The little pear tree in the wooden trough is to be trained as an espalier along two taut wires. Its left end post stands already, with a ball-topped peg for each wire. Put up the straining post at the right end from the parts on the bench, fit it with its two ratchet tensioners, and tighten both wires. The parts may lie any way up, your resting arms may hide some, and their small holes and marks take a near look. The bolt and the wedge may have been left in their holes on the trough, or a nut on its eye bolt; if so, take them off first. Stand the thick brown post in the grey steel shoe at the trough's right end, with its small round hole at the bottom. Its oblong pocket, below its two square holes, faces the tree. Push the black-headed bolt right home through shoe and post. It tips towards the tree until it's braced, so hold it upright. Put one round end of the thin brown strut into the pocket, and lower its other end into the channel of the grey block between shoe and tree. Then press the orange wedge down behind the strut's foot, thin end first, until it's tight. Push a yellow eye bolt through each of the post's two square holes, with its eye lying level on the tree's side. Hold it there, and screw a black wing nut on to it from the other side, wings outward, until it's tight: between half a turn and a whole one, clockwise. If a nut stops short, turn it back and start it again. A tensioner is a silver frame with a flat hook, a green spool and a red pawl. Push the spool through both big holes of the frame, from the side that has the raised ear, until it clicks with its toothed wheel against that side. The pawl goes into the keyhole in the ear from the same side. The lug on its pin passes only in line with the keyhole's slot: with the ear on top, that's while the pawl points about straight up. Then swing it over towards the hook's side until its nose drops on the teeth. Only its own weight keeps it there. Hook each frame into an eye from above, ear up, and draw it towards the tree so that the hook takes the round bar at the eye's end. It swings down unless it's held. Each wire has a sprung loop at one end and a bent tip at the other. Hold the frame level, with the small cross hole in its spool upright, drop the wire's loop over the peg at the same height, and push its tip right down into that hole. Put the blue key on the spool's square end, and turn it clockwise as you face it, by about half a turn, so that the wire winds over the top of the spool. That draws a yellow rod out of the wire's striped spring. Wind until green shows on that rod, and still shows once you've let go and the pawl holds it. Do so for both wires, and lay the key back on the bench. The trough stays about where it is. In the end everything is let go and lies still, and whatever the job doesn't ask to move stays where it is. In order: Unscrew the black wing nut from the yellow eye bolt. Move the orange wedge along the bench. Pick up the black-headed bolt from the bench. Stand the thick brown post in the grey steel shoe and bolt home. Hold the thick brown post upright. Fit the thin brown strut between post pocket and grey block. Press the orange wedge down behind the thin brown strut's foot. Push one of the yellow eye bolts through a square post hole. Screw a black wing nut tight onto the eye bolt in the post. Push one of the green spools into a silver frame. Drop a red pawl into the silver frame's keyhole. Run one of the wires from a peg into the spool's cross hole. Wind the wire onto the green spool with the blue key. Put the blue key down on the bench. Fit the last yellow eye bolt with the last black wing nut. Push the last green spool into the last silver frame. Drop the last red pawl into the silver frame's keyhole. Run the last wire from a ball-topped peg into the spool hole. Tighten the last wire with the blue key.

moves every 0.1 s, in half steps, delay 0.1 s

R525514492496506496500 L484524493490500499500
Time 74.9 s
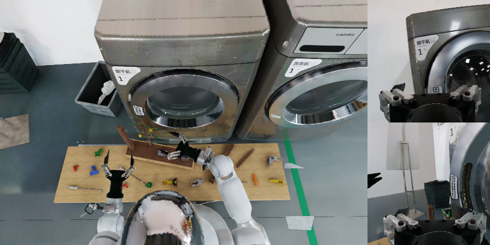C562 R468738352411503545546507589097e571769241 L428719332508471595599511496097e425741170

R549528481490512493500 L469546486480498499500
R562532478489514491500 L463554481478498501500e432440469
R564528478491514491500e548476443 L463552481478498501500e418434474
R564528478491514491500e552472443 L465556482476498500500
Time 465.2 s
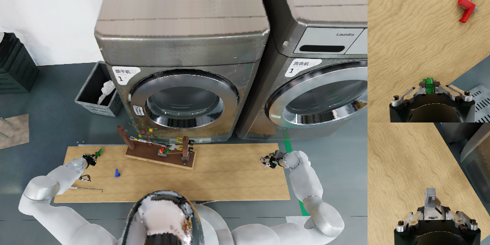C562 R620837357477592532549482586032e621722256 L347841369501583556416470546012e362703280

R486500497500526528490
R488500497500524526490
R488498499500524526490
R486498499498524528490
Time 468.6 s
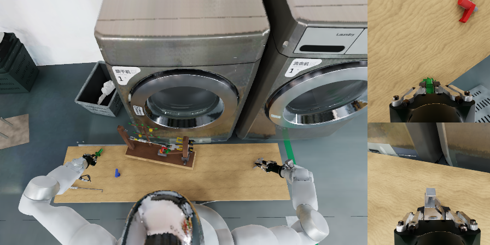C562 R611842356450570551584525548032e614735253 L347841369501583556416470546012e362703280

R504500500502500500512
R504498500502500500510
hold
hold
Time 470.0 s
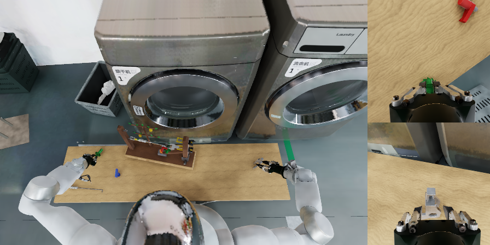C562 R613837354450571550584525549043e617732251 L347841369501583556416470546012e362703280

R501452510499486482500
R499454516497482478500
R493456520498478476500
R493460518498478474500
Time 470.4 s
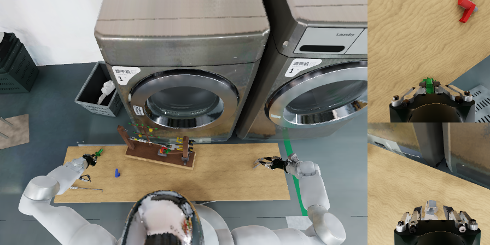C562 R615828356455578544581514557043e622723249 L347841369501583556416470546012e362703280

R491464515498476474500
R491464513498476474500
R491468511496476472500
R491472511496476472500
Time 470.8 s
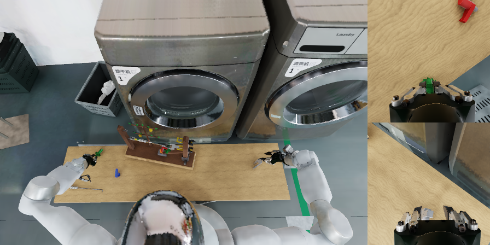C562 R615820359467588535570498571043e624717252 L347841369501583556416470546012e362703280

R487474511498476474500
R487478507498476472500
R488480505496474472500
R488482505496474474500
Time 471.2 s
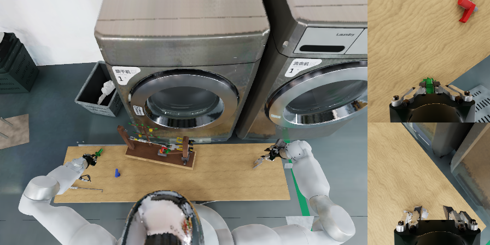C562 R614816360479594529557488581043e625714254 L347841369501583556416470546012e362703280

R488486505498476474500
R486490503498476474500
R484492501496476472500
R486494501496476472500
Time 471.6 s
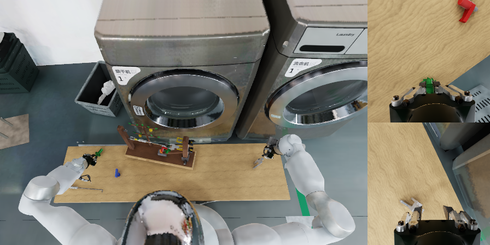C562 R615812361497597524537479591043e624713258 L347841369501583556416470546012e362703280

R482498499496474474500
R484502497496474474500
R484504497496476474500
R484506495496476474500
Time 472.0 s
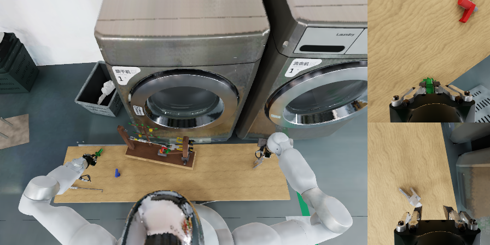C562 R614811361514597522516476596043e624713261 L347841369501583556416470546012e362703280

R482508495498474474500
R482510493496474474500
R485514489496476474500
R485516491496476474500
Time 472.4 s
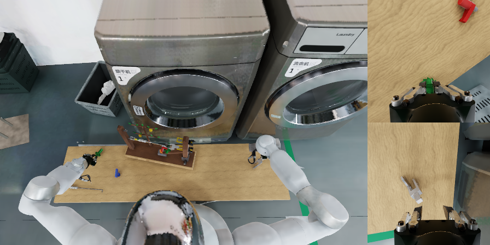C562 R613812360528593523496477597043e623714264 L347841369501583556416470546012e362703280

R483520487496476472500
R483522489496476472500
R481528483496474474500
R485528483496474474500e488526503
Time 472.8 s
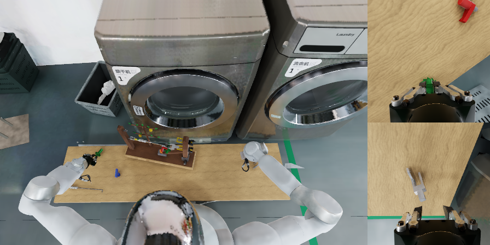C562 R612816359545585528473483595043e620717266 L347841369501583556416470546012e362703280

R486534477494476474500e486530503
R481536481495480478500
R485526487497486486500
R487524485497488490500
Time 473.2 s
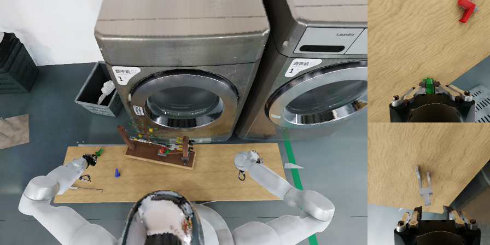C562 R611821355554578532458492590043e618721267 L347841369501583556416470546012e362703280

R493518489499490490500
R491522487499492492500
R493518491498492494500
R495514492498494494500e495518492
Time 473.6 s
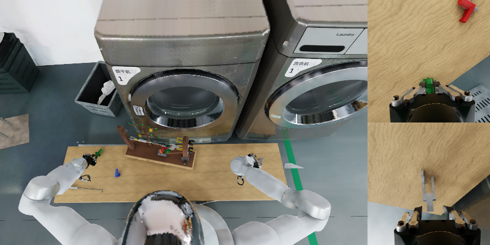C562 R610824353557574535452496588043e617723267 L347841369501583556416470546012e362703280

R494512494498494494500e493520489
R492514495500496496500
R496510498500496496500
R496508498
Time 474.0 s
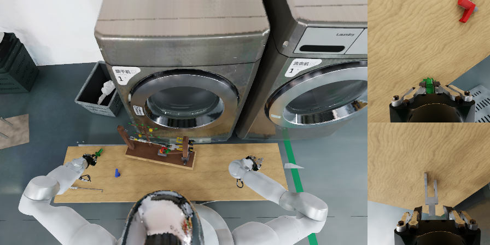C562 R610826352559572537449498586043e616726267 L347841369501583556416470546012e362703280

R496504498
R496502500
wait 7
R508510503
R516518507
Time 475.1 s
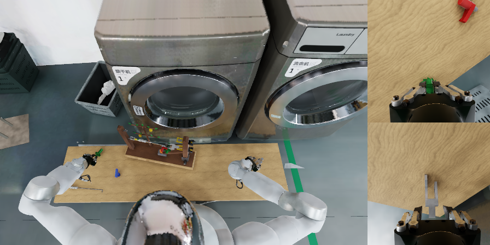C562 R610827352559572537448498586043e616726267 L347841369501583556416470546012e362703280

R520520507
R517518509
R514514507
R512510505e492516493
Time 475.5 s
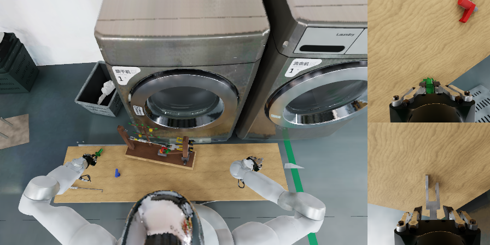C562 R613831353559572537448499585043e615728267 L347841369501583556416470546012e362703280

R510510505500502500500e493518491
R509510509
R507506511
R508506507
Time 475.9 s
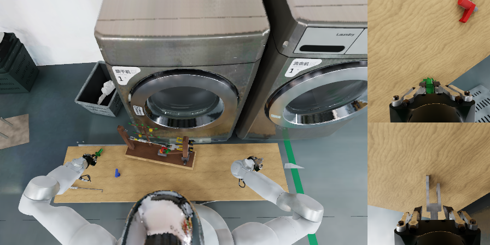C562 R615833354559572536449499586043e614730266 L347841369501583556416470546012e362703280

R508508505
R506504502500502500460
R502502502500502500460
R500500502500500500468
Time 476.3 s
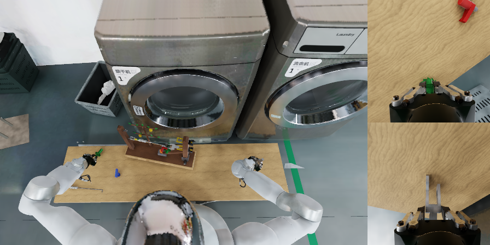C562 R616834355560572536449499586030e614730266 L347841369501583556416470546012e362703280

R500500502500500502470
R500498502500500502470
R500498502500500500470
Re498506494
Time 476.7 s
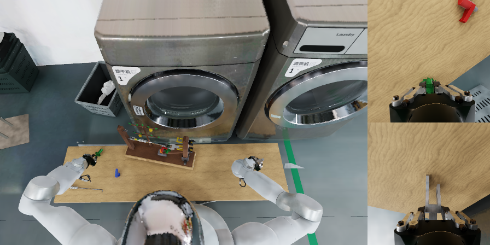C562 R616834355559572536449499586030e614730266 L347841369501583556416470546012e362703280

hold
hold
hold
hold
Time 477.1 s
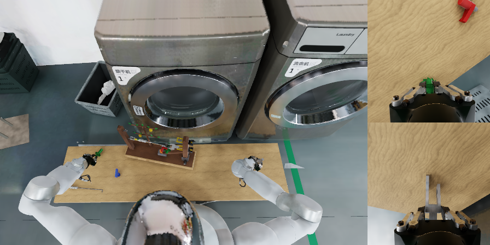C562 R616834355559572536449499586030e614730265 L347841369501583556416470546012e362702279

R496472500 L510482497498498496490
R490442501500500502490 L520462493499498492490
R483426509502502506490 L541464493497496486490
R480426507501504508490 L559478484495496482490
R480440507500502506490 L557484488497496484490
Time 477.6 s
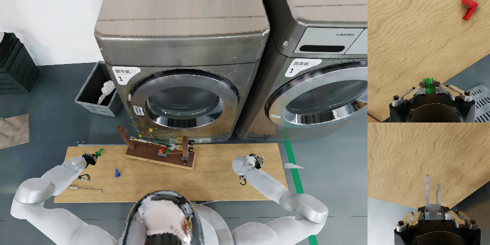C562 R613822355558574534451498587030e617726265 L354835366506584554413478544012e359698276

R476442506500502506490 L557488488497494482490
R470438504499504508490 L567492484495494478490
R465432508501502510490 L573492483495494478490
R480456507502500506490 L545492491497498488490
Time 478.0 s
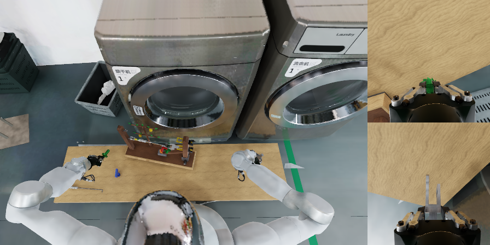C562 R608812355555578532453497588030e618723265 L364833364514584552409490540012e358696273

R478458507500502506490 L545492491497498486490
R466450502497506510490 L555490490497494482490e491504481
R457434511501504510490 L567490484495494480490e491506479
R473458508502502506490 L547494489497498486490
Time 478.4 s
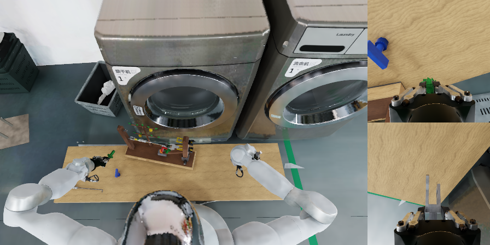C562 R600800356550582529456494590030e619718268 L376832361523583550407504537012e356696270

R478464503500502506490 L541492491499498488490
R466456498497504510490 L547490489497496484490
R462440505499504510490 L559488486495496482490
R480468499 L537492492497498490490
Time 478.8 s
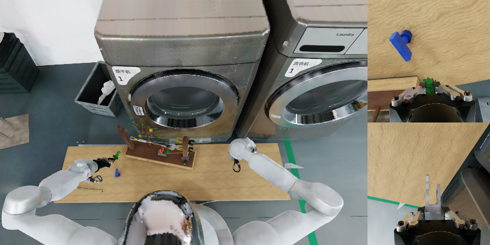C562 R593791357544585527460492591030e620707274 L385830359531581549407514534012e355696268

R478470499498502504490 L539490493497498488490
R462460497495506510490e496438532 L549484491497496484490
R453444507499504510490 L559482488497496482490
R474470502 L537490490497498488490
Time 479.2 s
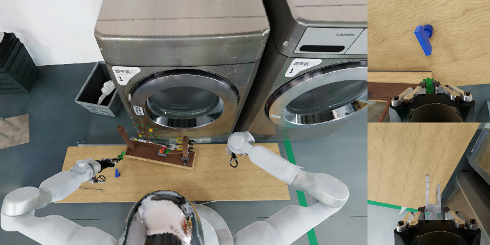C562 R587784357541588525463491593030e620697279 L393828357536579549408523532012e355696267

R470472502498502506490 L541488491497498488490
R456462499495506512490 L553480490497494482490
R451446511499504512490 L567476486495496478490
R472470506499502508490 L541486491497498488490
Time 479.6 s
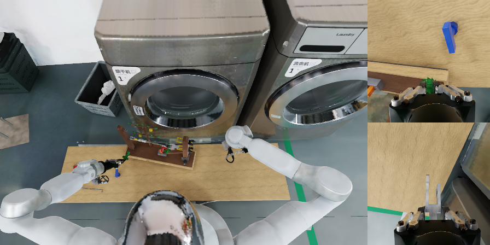C562 R578775357534592521467490594030e618687284 L404824355545575548411536528012e354696266

R470472506499504508490 L543482493497498486490e497508486
R454464503497506512490e487462517 L555474490495496480490e495508484
R445450512499506514490 L567468488495494478490
R469470510501502508490 L545480493499498486490
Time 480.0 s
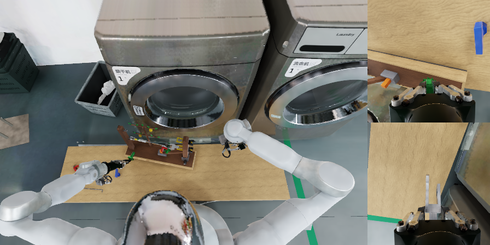C562 R570769357528594519471490595030e616681287 L412820353551571548414545524012e354696264

R465472508499504508490 L543480491497498486490
R448466504497506514490e483462517 L553470490495496480490
R441456512499506514490e481460519 L567462488496496476490
R469474508500504506490 L541480493497498486490
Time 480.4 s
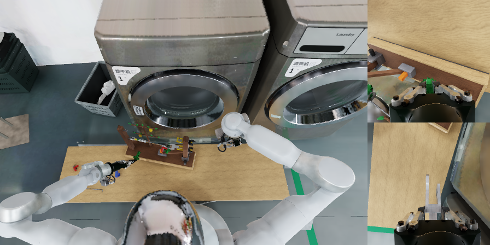C562 R561762358520597516476489596030e614676289 L422815352559565548420557521012e354696263

R463478508499504510490 L541476493497498486490
R446472504497506516490 L553464494495496480490
R435462510499508516490e479462517 L563458488496496476490
R459476509499504510490e481452511 L539474493499498486490
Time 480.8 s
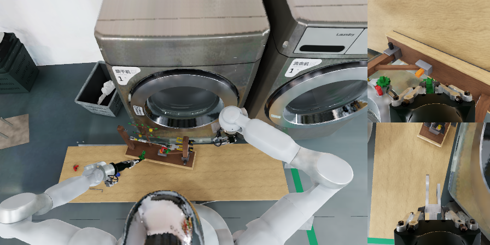C562 R551756358511598514481489598030e611671292 L431809350565559548428567517012e353697262

R465482512501504508490 L537474492497498486490
R446484504497508514490 L547460493495496480490e497508488
R439474510499508514490e451408509 L557452490496496476490e497510488
R473490508500504504490 L536470494499498486490
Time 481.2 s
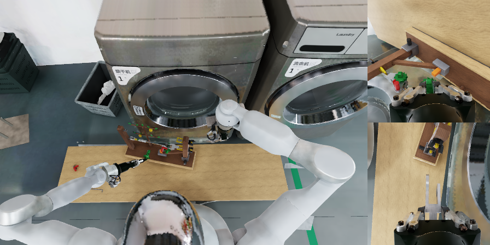C562 R538750360499599512488488599030e605657294 L441801349572550549438578512012e353697261

R468496506497504508490 L532472496499498486490
R439490506497508516490 L540460495495496480490
R427484511497508518490e465466514 L551452491496496476490
R461492509499504508490 L532470494499498486490
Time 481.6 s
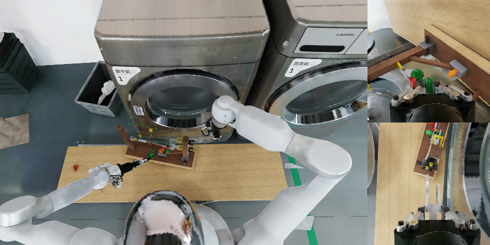C562 R527748360490599509494490599030e600651296 L449794348577541550449585509012e353698260

R461500507499506510490 L528472494497498486490
R439500506497508516490e479492515 L536458496495496480490
R431498509497508518490e475492518 L545450493497498478490
R431504509499508518490 L545448493496496476490
